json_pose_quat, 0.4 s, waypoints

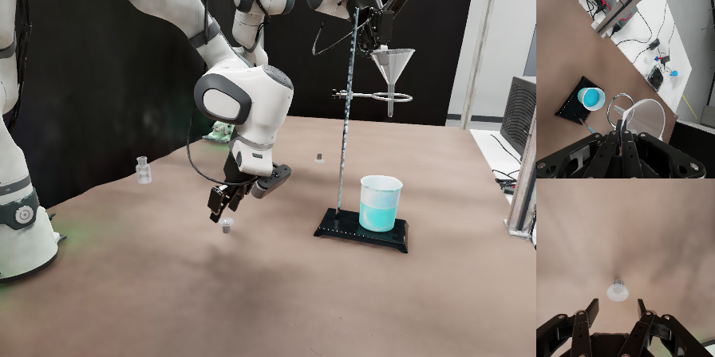R 332 -251 54, -41 6 -91, -17 -99 1, 64. L 639 -70 391, 40 -51 -76, 47 -60 65, 3. Camera 712 -914 430, -35 87 -36, 93 37 0
{"right": {"position": [0.332, -0.251, 0.054], "rotation": [0.014, -0.974, 0.082, 0.212], "gripper": 0.064}, "left": {"position": [0.639, -0.070, 0.391], "rotation": [0.326, 0.887, 0.307, 0.112], "gripper": 0.003}}

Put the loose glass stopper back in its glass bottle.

{"right": {"position": [0.336, -0.251, 0.029], "rotation": [0.015, -0.973, 0.080, 0.214]}, "left": {"position": [0.646, -0.080, 0.360], "rotation": [0.293, 0.902, 0.300, 0.098], "gripper": 0.000}}
